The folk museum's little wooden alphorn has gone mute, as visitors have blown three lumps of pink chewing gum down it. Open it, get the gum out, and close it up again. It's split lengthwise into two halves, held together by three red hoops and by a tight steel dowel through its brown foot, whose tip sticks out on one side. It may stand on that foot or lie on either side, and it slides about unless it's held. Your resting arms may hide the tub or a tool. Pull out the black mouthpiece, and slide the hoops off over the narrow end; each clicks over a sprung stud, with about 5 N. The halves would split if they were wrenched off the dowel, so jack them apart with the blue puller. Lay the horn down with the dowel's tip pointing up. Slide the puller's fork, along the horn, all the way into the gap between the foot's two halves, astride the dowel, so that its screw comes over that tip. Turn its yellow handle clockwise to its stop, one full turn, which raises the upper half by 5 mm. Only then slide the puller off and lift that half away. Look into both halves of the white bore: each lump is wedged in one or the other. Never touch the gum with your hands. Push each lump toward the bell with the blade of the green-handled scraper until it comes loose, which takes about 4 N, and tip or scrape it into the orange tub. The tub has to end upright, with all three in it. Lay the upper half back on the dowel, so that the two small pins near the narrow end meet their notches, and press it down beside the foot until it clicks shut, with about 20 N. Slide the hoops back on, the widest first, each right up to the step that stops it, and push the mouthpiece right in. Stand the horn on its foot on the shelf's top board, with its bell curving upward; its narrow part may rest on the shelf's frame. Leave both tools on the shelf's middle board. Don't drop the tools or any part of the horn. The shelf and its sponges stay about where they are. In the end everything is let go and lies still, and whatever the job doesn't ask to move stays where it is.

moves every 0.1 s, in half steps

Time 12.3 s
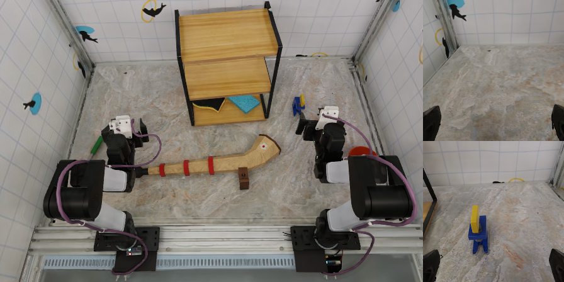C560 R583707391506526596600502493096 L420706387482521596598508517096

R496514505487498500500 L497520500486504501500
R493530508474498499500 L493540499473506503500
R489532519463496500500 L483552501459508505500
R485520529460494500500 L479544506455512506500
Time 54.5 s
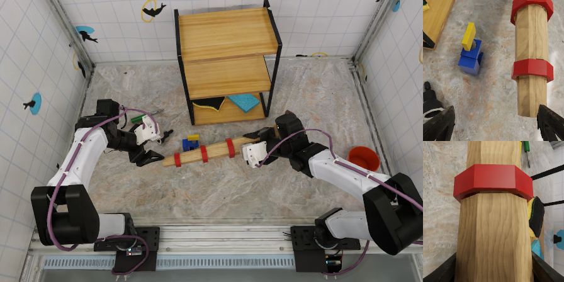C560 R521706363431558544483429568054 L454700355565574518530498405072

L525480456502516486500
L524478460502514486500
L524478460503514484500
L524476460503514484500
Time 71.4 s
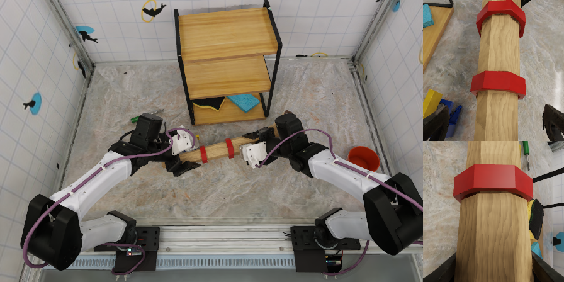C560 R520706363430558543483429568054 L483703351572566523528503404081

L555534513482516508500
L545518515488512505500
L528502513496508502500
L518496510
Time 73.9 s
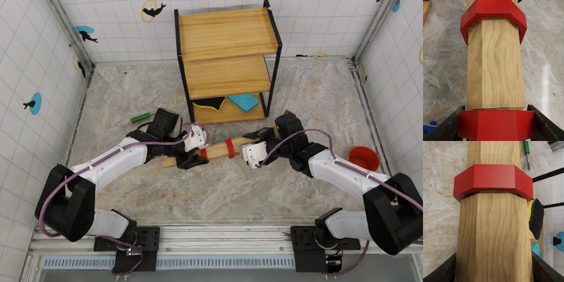C560 R521706363431558543482429568054 L490707353571569513521497402052

R511506509498508496490 L482512493495496506490
R515508510500510494490 L477516490493496508490
R518510513500510494490 L474520488492496509504
R520510514501512493490 L471522485491496511500
R523512517499514492490 L466524484490494512490
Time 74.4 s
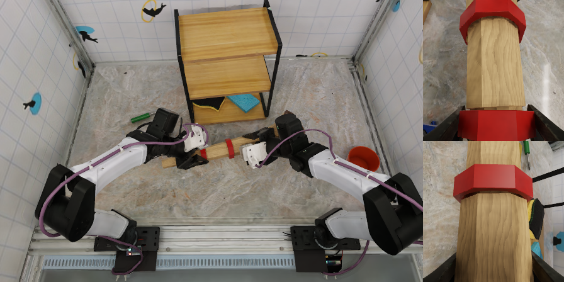C560 R521706363431558543482429568054 L490707353571569513520498402052

R523512517499514492490 L465524483488494511490
R524512518499514492490 L462524483488494511490
R523512517499514492490 L459522480489494509490
R521510515501512493490 L459520480492494509490
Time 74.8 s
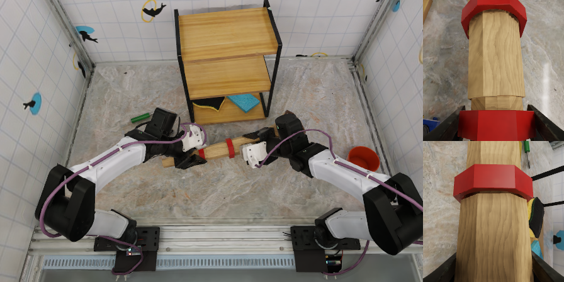C560 R521706363431558544483429568053 L488708353570570513521497402052

R518510513500510494490 L460516479493496508490
R515508510500508494490 L460514476493498508490
R510506506498506496490 L460512473493500505490
R506504502500504497490 L461508472496500502504
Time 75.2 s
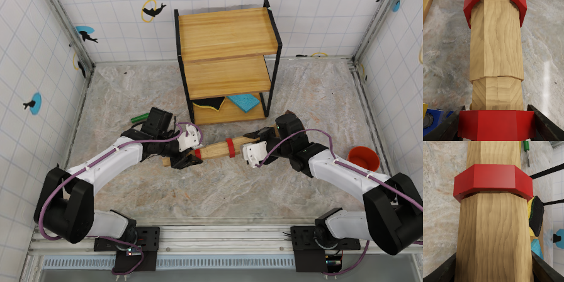C560 R521706364432558544483429568053 L484708353570571513521498402052

R502502501498500499490 L459506470496502499490
R497500497499498502490 L461502469497504497493
R495500496 L448504463497506497493
R494498495 L434506454496508499493
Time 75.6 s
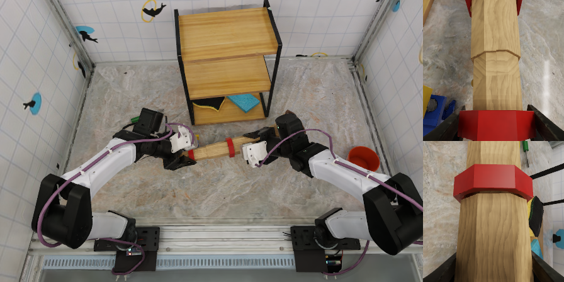C560 R521706364431558544484429568053 L479707352571569513520499402052

R495500496 L419510447494508500490
R497500495 L412514440494510500490
R498502496 L433516443493510502504
R498502496 L434516438493510502500
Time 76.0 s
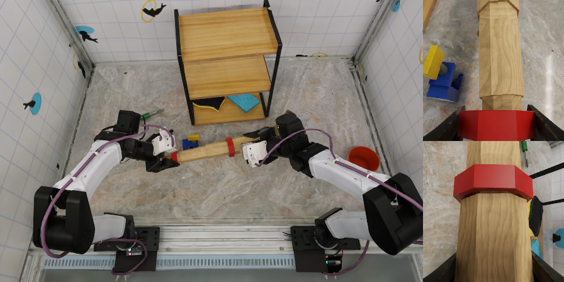C560 R521706364431558544485429568053 L466707350570569514519501402052

R498502496 L434514436492510501490
R498502496 L444510442490508499490
L450508444490506499504
L459504449490506497500
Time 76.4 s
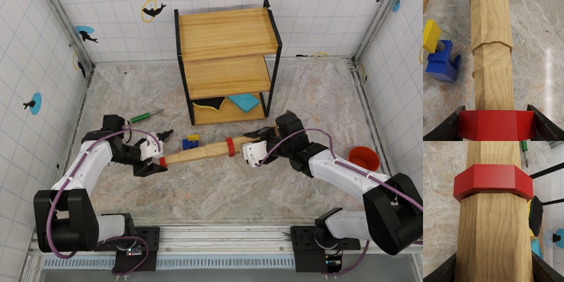C560 R521706364431558544485429568053 L456708347569571514517503402052

L458502456490502497490
L464500462490502497490
L475500465488502495504
L481498470487500494500
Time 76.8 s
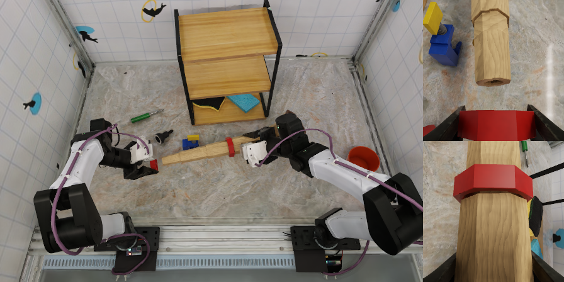C560 R521706364431558544484429568053 L450709345569571515518504402052

L485498471487498494490
L488498474487498494490
L488496474487496494490
L487496475487496494490
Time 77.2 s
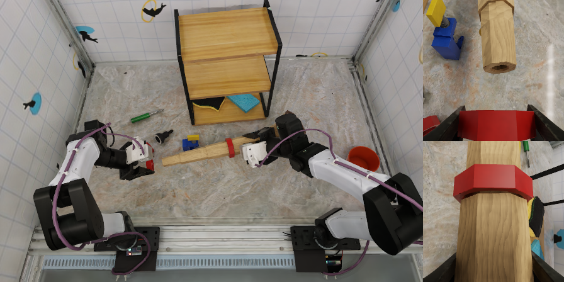C560 R521706363431558544484429569053 L447709346569571516519504402052

L490496475485496493504
L498496475485498493500
L504496474484498494490
L505496473484498494490
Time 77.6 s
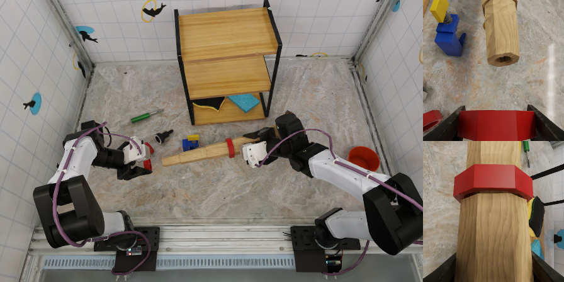C560 R521706363431558544484429569053 L445709346569571516519504402052

L505496473484498494490
L505496473484498494490
L505496475487498494490
L506498481490498497490
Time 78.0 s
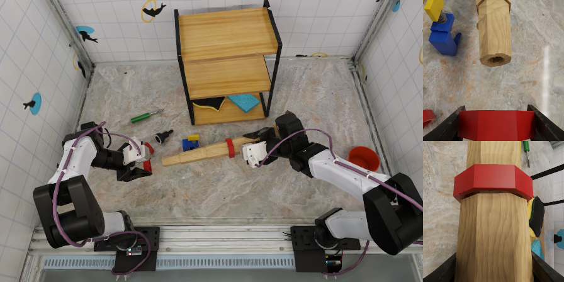C560 R521706363431558544484429569053 L445709344570570514520500402052

L503498487493498496490
L504498493
L501500496498498499504
L501500498
